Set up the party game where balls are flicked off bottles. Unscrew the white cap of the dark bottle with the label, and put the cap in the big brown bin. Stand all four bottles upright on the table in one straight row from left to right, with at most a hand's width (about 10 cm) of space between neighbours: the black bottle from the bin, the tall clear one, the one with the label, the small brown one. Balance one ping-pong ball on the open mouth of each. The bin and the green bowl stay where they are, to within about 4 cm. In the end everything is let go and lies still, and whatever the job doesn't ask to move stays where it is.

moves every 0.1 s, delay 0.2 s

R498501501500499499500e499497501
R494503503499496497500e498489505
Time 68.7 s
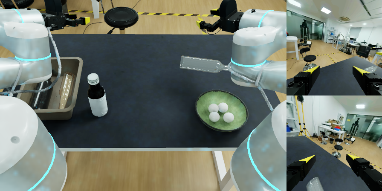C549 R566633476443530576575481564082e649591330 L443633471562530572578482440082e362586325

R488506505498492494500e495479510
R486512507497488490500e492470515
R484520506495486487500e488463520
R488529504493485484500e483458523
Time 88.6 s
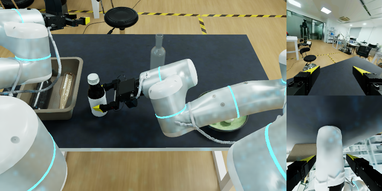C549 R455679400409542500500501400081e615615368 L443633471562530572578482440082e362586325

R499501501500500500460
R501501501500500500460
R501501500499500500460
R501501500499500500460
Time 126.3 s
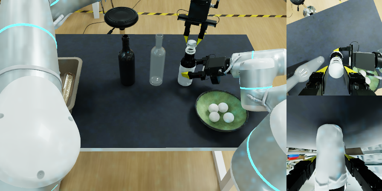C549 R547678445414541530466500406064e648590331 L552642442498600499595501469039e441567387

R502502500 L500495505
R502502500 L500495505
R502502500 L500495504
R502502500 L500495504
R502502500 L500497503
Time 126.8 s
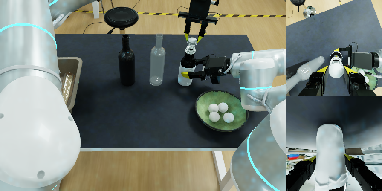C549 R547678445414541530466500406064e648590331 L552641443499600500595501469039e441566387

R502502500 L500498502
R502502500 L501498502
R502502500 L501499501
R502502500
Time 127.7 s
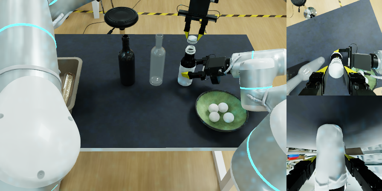C549 R547678445414541530466500406064e648590331 L552639444500600501595500470039e438565386

R502502500 L393496549508477503490e438479476
R502502500 L360499551508471503490e422478464
R502502500 L399501531505480503490e446485474
R502502500 L385507522504478503490e442488465
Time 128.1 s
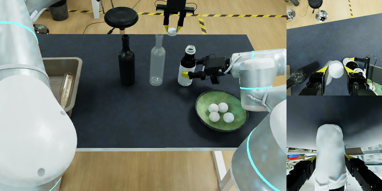C549 R547678445414541530466500406064e648590331 L520638460498599511600502498039e422561379

R502502500 L359517513505471501490e428491450
R502502500 L384515508502479502490e445493460
R502502500 L374522496501476501490e444497452
R502502500 L367533479502471498490e438503440
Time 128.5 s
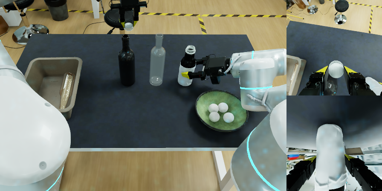C549 R547678445414541530466500406064e648590331 L475642468492599514596504529039e398557365

R502502500 L393529479499479500490e454502453
R502502500 L397531470498480500490e460504451
R502502500 L410535462499479498490e461509449
R502502500 L407542454497479498490e463510447
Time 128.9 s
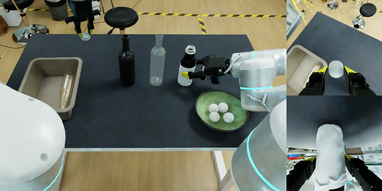C549 R547678445414541530466500406064e648590331 L438652463491599514582499557039e380558347

R502502500 L437528466498486499490e477506463
R502502500 L474512482498494500490e490502483
R502502500 L495503494
R502502500
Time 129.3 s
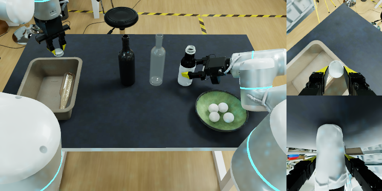C549 R547678445414541530466500406064e648590331 L412663451490599509569500572039e370561334

R502502500
R502502500
R502502500
R502502500
R502502500
R502502500
R502502500
R502502500
R502502500
R502502500
R502502500
R502502500 L490517488499496498490e492509490
R502502500 L472555457497486494490e479529469
R502502500 L460591425493479491490e470545451
R502502500 L464587423491482492490e476540454
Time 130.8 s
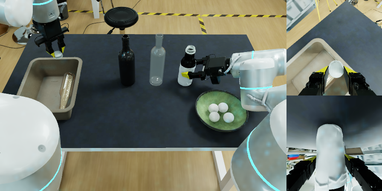C549 R547678445414541530466500406064e648590331 L411670447494599509563497578039e367566330

R502502500 L481546455494491496490e488519474
R502502500 L494511486498498499490
R502502500
R502502500
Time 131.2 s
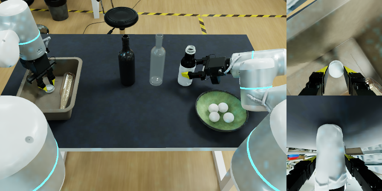C549 R547678445414541530466500406064e648590331 L402692427500600500550500587039e361576319

R502502500
R502502500
R502502500
R502502500
R502502500
R502502500
R502502500
R502502500
R502502500
R502502500
R502502500500501499518 L500500500500500500528
R502502500500501499518 L500500500500500500528
R501501499500500499514 L500500500500500500523
L500500500500500500506
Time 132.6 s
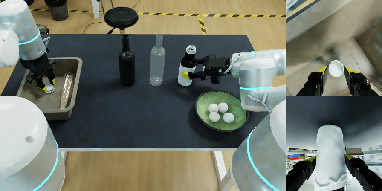C549 R548679445415542531466500406080e648590331 L402692427500600500550500587060e360576319

hold
hold
hold
R505499499 L500497500
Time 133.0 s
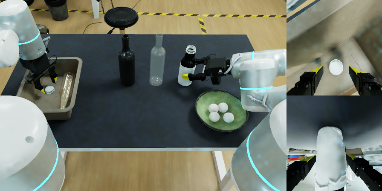C549 R548679445415542531466500406081e648590330 L402692427500600500550500587065e360576319

R510498497 L500495500
R513499497 L500494500
R513499497 L500494500
R511499497 L500495500
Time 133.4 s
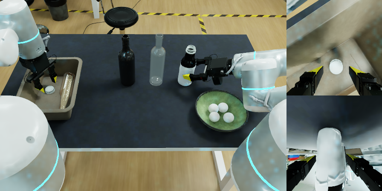C549 R551679444415543531466500406081e649589329 L401691427500600500550500587065e361575319

R511499498 L500495500
R510499498 L500496500e502491502
R509500498 L500496500e502490502
R507500499
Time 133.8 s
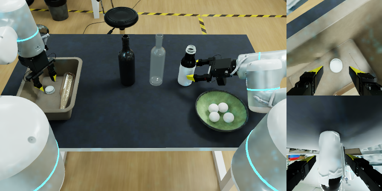C549 R554678443415542531466500406081e650587327 L402688428500600501550499587065e361573318

R507495498 L501498498
R509491498 L501494499
R509487498 L501491499
R508487498 L500490500
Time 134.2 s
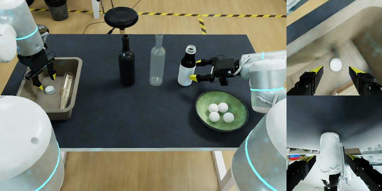C549 R557677442415543531466500406081e650585325 L401687427500600500550500587065e361570318

R504492499 L500494500e502490501
R502497500 L500498500e502492502
L500502498
L501503498
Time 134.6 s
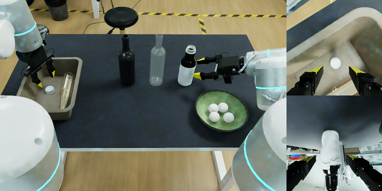C549 R559674441415543531466500406081e651583323 L401683428500600501550499587065e362568318

L501502499
hold
hold
R502498501502499499500e500499499
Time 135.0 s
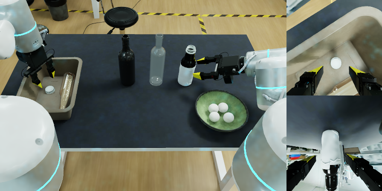C549 R559673441415543531466500406081e651582323 L401684427500600500550500587065e362567318

R508492502507495496500e500492498
R518483505514491490500e499480497
R529475509519487485500e497469496
R535468508523482481500e495462495
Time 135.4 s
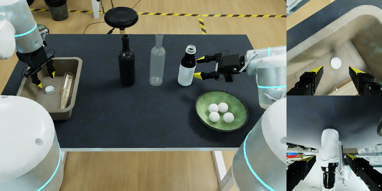C549 R561670441416545529474512404081e650578322 L401684427500600500550500587065e362567319

R542465508526479477500e492456494
R547462506526475474500e489450494
R550461504525471472500e484447494
R555459504523469470500e480446494
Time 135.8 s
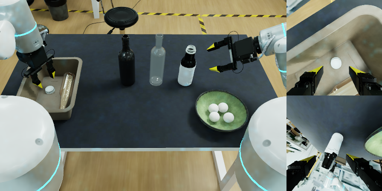C549 R575658440424563519517548414081e647561320 L401684427500600500550500587065e362567319

R558457501519469468500e477446493
R561454500516469468500e474447492
R561452499512469470500e471451493
R559450498507472472500e470456494
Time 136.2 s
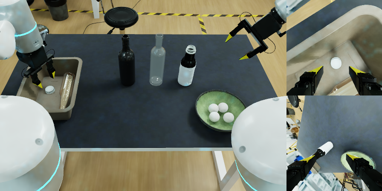C549 R597643437452587509575546452081e638540318 L401684427500600500550500587065e362567319

R554450498504476474500e470461494
R547451499503480477500e472467494
R538457498501484481500e476474495
R528466499499489486500e482482497
